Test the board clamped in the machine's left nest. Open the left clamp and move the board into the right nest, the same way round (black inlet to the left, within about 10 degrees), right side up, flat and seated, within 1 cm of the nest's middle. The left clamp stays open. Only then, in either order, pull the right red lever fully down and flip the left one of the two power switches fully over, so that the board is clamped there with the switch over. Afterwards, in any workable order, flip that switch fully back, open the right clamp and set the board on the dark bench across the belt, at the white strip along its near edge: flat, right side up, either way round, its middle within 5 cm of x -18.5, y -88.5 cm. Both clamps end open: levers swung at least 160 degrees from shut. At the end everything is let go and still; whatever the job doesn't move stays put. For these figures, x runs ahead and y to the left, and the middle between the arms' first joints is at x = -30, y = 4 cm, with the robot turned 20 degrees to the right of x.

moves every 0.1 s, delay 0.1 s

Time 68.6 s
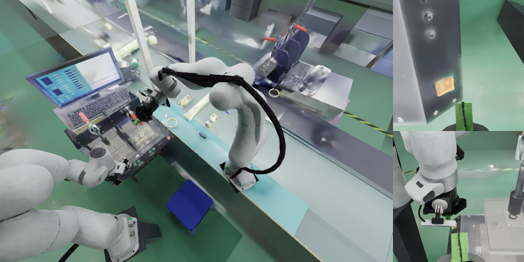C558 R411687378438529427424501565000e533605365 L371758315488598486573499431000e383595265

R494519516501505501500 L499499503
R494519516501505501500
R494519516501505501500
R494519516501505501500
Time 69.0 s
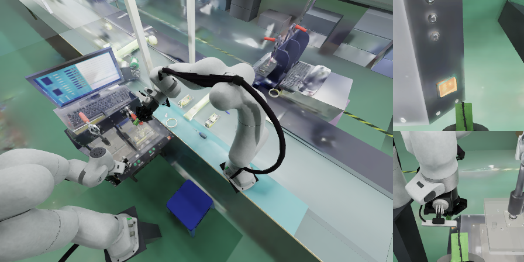C558 R411687378438529427424501565000e533605365 L370758316488598486573499431000e383595265

R494519516501505501500
R494519516501505501500
R498500517501505501500 L501489499
R502481519501505501500 L501477499
R512483530503507499500 L501467499500500500540
R523486537505508497500 L503457501501500499540
R528493537506507495500 L506457500503500498540
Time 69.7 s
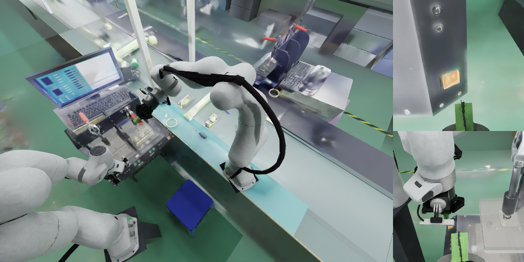C558 R413684383436531429426499567000e535604365 L369754316485597483573500431014e382595259

R532502538504506495500 L508454499503500497540
R533510538502505497500 L509453497503500496540
R528512530501504498500 L509461495502500496540
R520525522 L510461495502500495534
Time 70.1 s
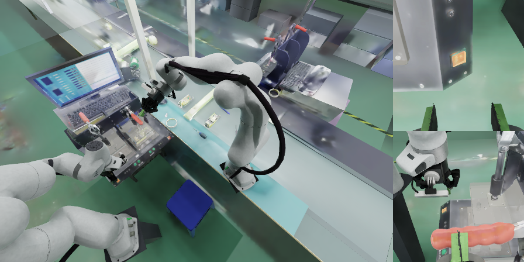C558 R419684392435535433428499569000e538603364 L368744317483597484573501432060e379595245

R512537516 L511461494502500495521e483520433
R506536510 L511468494501500495508e484518444
R498542505 L512477495502501494500
R491543502 L514485496502501494500
